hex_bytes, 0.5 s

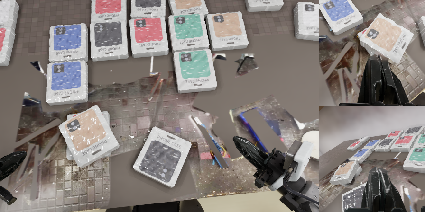R 157 495 122, -70 7 71, 68 36 64, 0. L -276 508 95, 40 61 68, 88 -5 -48, 0. Camera 680, 0 93 37, 100 0 0

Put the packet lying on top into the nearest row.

78D7C992B8F27C683BFFF7CD7FA85E80480C826FFF
